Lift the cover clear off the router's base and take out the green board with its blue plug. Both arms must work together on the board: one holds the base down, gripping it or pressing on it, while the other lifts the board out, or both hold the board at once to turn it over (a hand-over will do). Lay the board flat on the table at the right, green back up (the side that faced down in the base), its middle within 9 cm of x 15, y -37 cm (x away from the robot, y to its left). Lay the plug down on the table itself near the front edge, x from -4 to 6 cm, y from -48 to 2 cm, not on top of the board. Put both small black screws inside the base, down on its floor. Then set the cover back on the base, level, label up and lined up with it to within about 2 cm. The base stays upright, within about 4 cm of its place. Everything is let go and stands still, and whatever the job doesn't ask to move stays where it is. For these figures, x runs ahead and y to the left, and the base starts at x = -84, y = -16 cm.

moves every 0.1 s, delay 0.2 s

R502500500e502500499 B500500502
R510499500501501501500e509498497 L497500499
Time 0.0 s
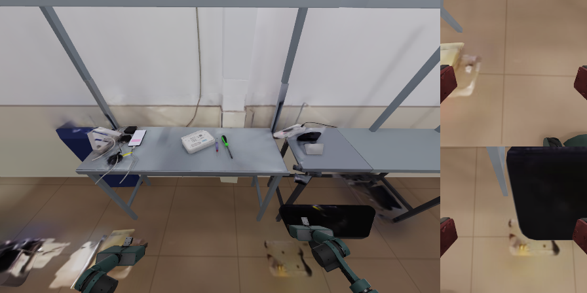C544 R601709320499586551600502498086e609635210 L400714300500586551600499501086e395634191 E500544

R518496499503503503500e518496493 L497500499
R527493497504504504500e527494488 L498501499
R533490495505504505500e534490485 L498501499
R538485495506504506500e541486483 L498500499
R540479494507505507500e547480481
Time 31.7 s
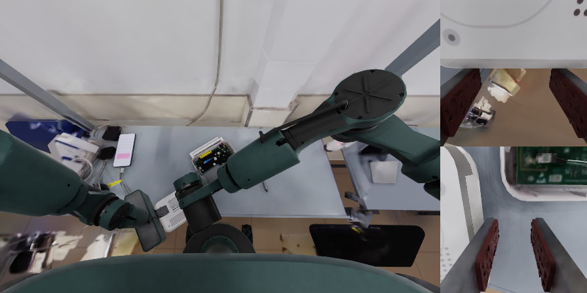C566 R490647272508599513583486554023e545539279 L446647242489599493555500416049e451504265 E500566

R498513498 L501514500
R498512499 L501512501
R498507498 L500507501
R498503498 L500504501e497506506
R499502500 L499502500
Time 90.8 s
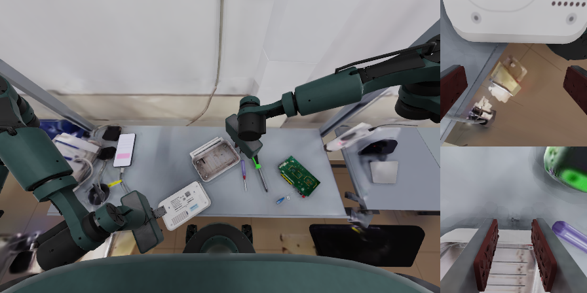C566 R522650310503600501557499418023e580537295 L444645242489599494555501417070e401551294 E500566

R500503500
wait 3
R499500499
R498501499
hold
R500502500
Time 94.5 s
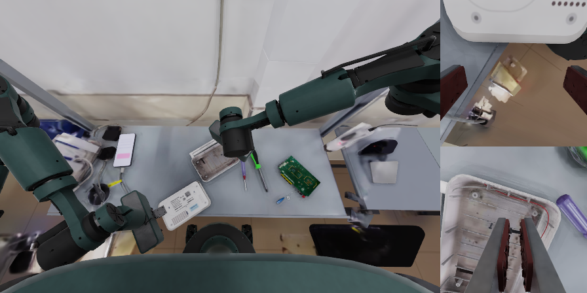C566 R513640305507599511576502435007e567532290 L444645242489599494555501417070e401551294 E500566

R497509499503493498493e490504497
R489527496508478493493e471512490
R480537491511467491493e458518483
R481528490509472494493e467514485
R491511495504488498493e486506493
R498502499
hold
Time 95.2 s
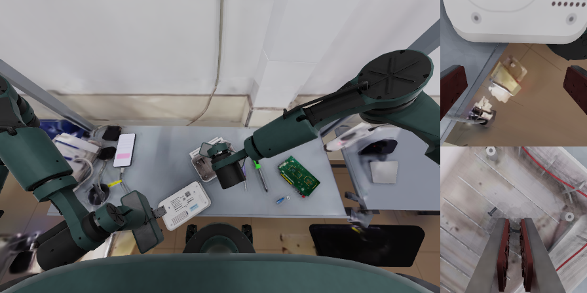C566 R506652303509595529595500470007e556536285 L444645242489599494555501417070e401551294 E500566

hold
hold
R500499500500500500517
R500498500500500500517
R499479500499500500509
R500460500
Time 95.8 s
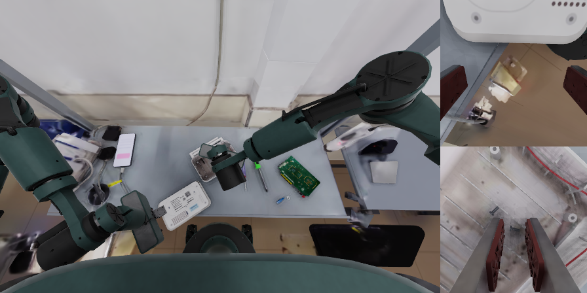C566 R506650303509595529595500470023e556533285 L444645242489599494555501417070e401551294 E500566

R491462484498493499500
R483470468497485497500
R489484479498491498500
R498497496
hold
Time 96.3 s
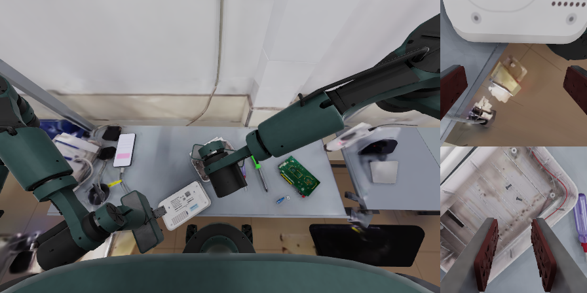C566 R502635295508596527599497483023e556525283 L444645242489599494555501417070e401551294 E500566

hold
hold
R498501497499497499500e499501500
R496504490497491498500e497505500
R493508482496484497500e495509500
R490511475494478495500e492514499
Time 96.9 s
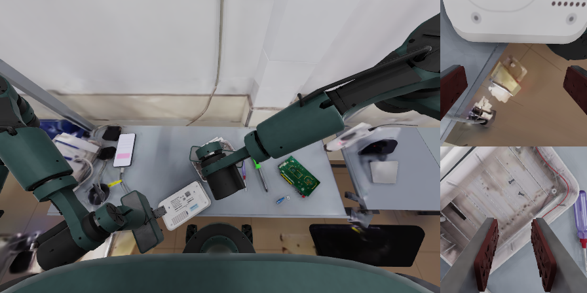C566 R502637294508596526599495489023e555526283 L444645242489599494555501417070e401551294 E500566

R487512469492474494500e490517498
R487512467492473495500e490517498
R488510468493474496500e491515497
R489508471493477497500e492514497
R491506477495482498500e494511498
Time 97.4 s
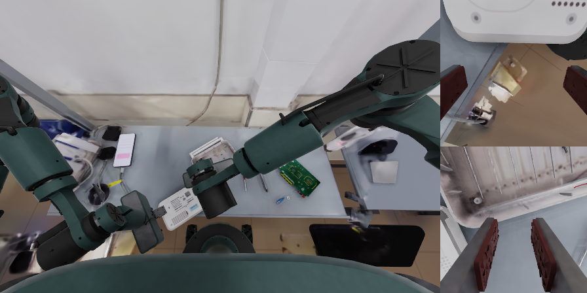C566 R496643277507598516592487538023e551533282 L444645242489599494555501417070e401551294 E500566

R495503486497490499500e496507498
R498501495499496499500e498502499
hold
hold
hold
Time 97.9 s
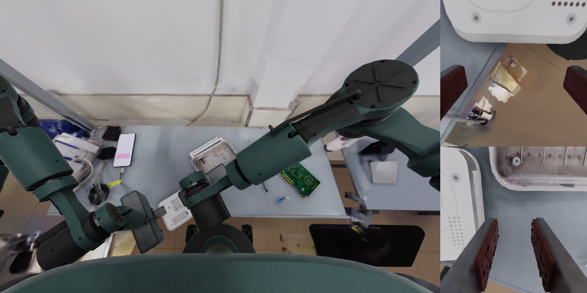C566 R493644271507599512583487555023e549537281 L444645242489599494555501417070e401551294 E500566

hold
R500506501500501500500 L500504500500500500478
R500512502 L499509500500501500478
R499513503 L499511499500501500491
R499510502499500501500 L500508499
R499511501 L500509499
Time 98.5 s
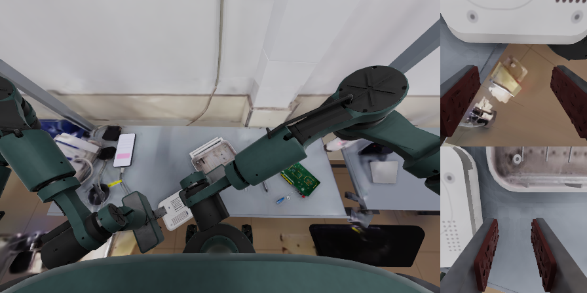C566 R493648272507599512583487554023e549539281 L444648242489599494554501416050e401553294 E500566

R500513500 L500513500
R500514499 L500514500
R499508500 L500507499
R497503498 L503503501
R495502497 L506502503
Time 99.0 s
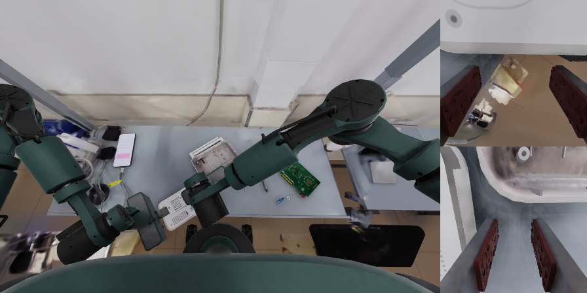C566 R493654272507599511583488554023e548543281 L444653242489599494555501416049e402557294 E500566

R495501496 L505501503
R495500496 L504500503
R496500498 L503500502
R497500499 L502500502
R499498499 L502498501
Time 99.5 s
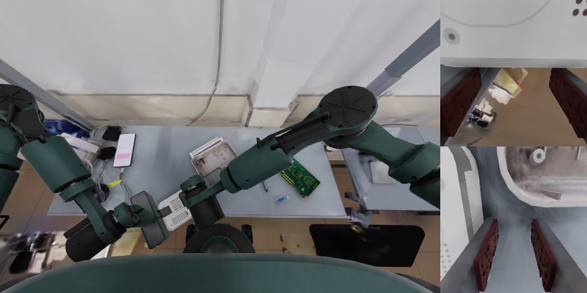C566 R491654271507599512583487554023e546544280 L446654243488599493554501416049e403557294 E500566

R499495498 L501495501
R499484499 L501484501
R499475499 L501475501
R498472500 L501473502
R498472500 L501473502
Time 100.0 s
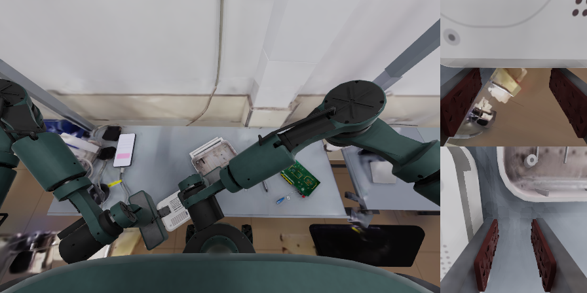C566 R491648271507599512583487554023e547541280 L446647242488599493554500416049e403553294 E500566

R499485500 L501484502
R499497500 L501496502
hold
R499500499
R499500498
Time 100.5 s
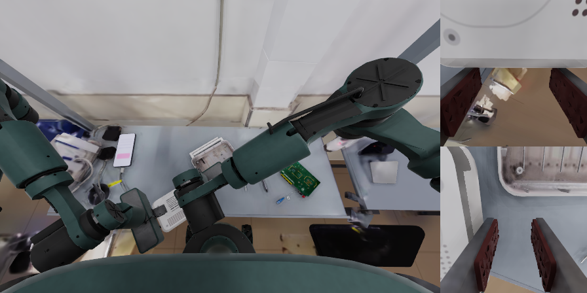C566 R491641272507599512583487554023e548536281 L446641243488599493554501416049e403546294 E500566

R498500499
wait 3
R502500503 L505500506
R506500508 L508500511
R507500511 L509500512
R506500511 L509500512
R506500510 L509500512
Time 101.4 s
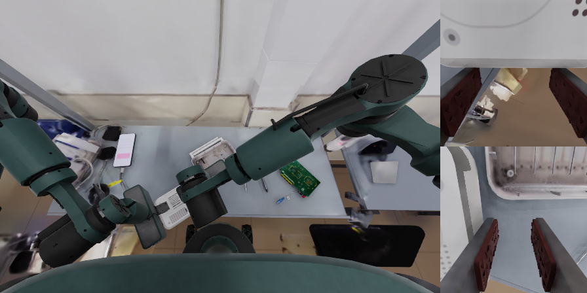C566 R493641275507599512583487554023e551535282 L448641246488599493554501416049e403545294 E500566

R506499510 L509500512
R504500508 L506499509
R504500508 L507499509
R506500510 L508500511
R507500511 L509500512
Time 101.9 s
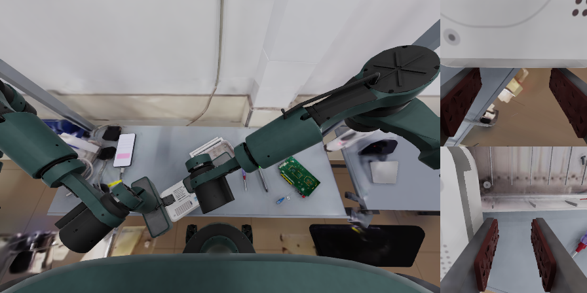C566 R497641280507599512583487554023e555535285 L452641251488599493554501416049e403544294 E500566

R506500511 L509500512
R506500511 L508500512
R506499510 L509500512
R505500508 L507499510
R504500508 L507499509
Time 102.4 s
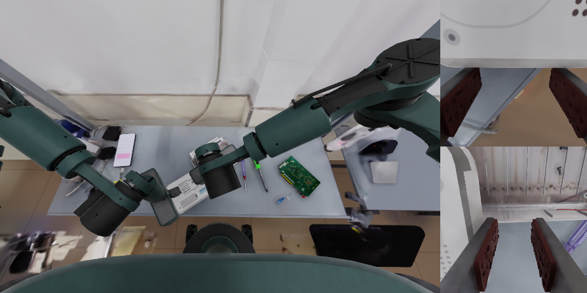C566 R501641286507599512583487554023e559534287 L456641258488599493554501416049e404543294 E500566

R505500510 L508500511
R506500511 L508500512
R506500511 L509500512
R506500510 L509500512
R507499510 L509499512
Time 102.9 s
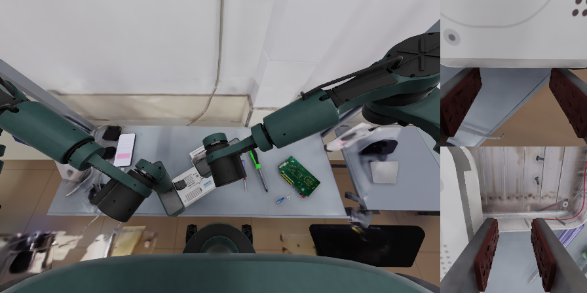C566 R505641293507599512583487554023e564534289 L460641264488599493554500416049e405542294 E500566

R505499508 L507499509
R504500508 L506500509
R505500510 L508500511
R506500511 L509500512
R506500510 L508500512
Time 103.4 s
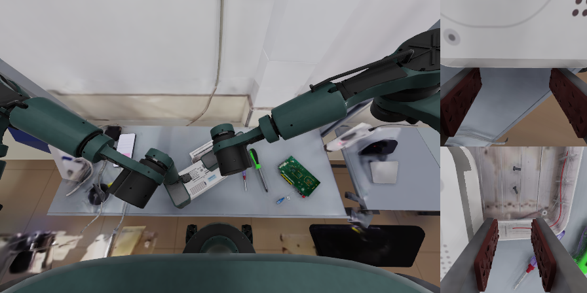C566 R509641298507599512583487554023e568534291 L464641269488599493554500416049e407542294 E500566

R506500511e504495501 L508500512
R506500511e504495501 L509500512
R504500508 L508499509
R505500508 L507499509
R506500510 L508500511
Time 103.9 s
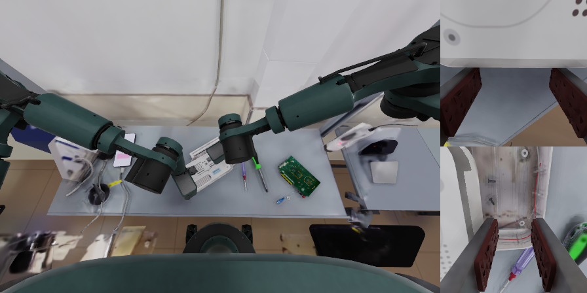C566 R513641304507599512583487554023e571533292 L468640275488599493554500416049e410543294 E500566

R506500510 L509500512
R506500510 L508500512
R506500511 L508500511
R506500511 L509500511
R504500508 L507500509
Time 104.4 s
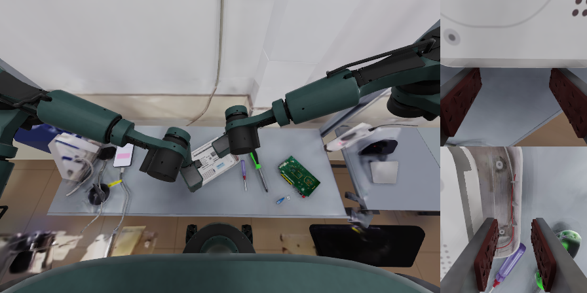C566 R517641309507599512583487554023e574533293 L471641281489599493554500416049e412543294 E500566

R504502507 L507502509
R505504509 L508503511
R503502506 L505502507
R501506502 L503506503
R501512502e496504500 L503511503
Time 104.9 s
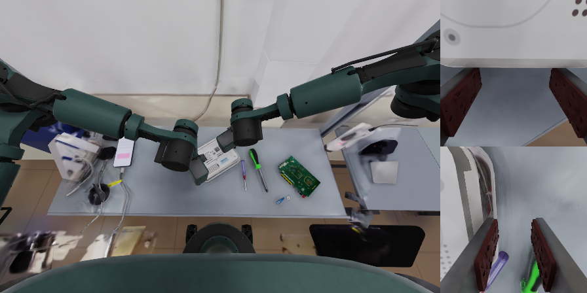C566 R520642314507599512583487554023e577534294 L475641285489599493554500416049e415545293 E500566

R500508501e496502499 L503508503
R499507500 L502507501
R498510500 L501510500
R498508499 L501508501
R499504499 L501504501
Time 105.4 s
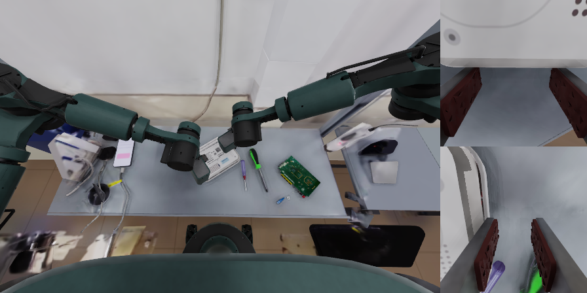C566 R520647315507599512583487554023e576536294 L475646286488599493554500416049e416547293 E500566

R500502500 L499502499
R502500501 L498500498
R504500503 L496499497
R506499505 L494499497
R504489503 L496489498
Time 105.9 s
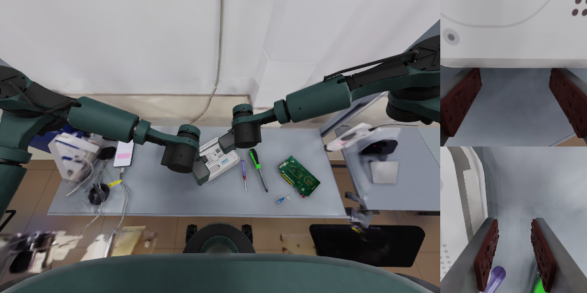C566 R521648315506599512583488554023e577536294 L475647285489599493554500416049e415547293 E500566

R501480500 L499480500
R510468501 L503468496
R521459502 L505459492
R514475502 L503475496
R503494502 L501494500
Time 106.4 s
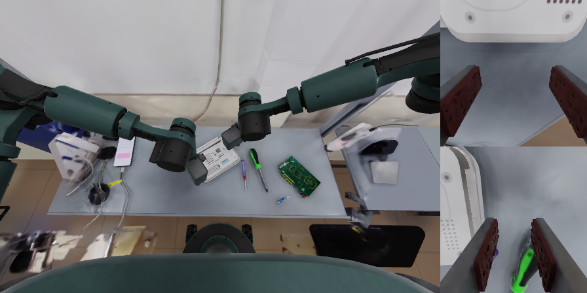C566 R526635315506599511583489554023e582530294 L475634283490599494555500416049e413542294 E500566

hold
hold
hold
hold
hold
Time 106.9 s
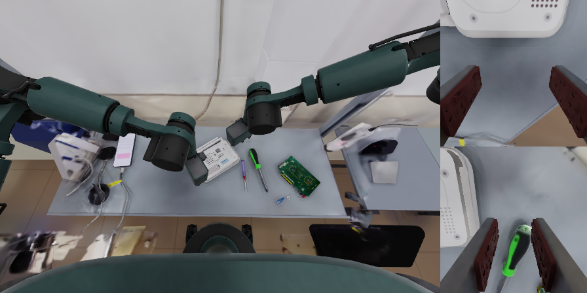C566 R526633316506599512583489554023e585526294 L475632283490599494554500416049e413539293 E500566

hold
hold
hold
hold
hold
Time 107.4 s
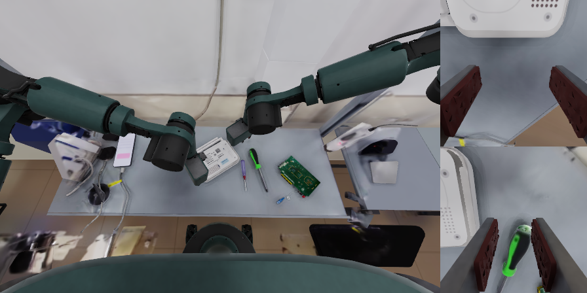C566 R526633316506599512583489554023e585526294 L475632283490599494554500416049e413539293 E500566

hold
hold
hold
hold
hold
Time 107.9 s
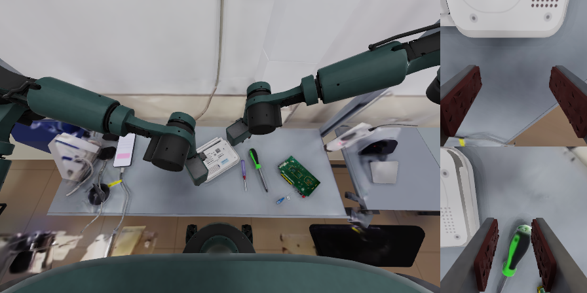C566 R526633316506599512583489554023e585526294 L475632283490599494554500416049e413539293 E500566

done
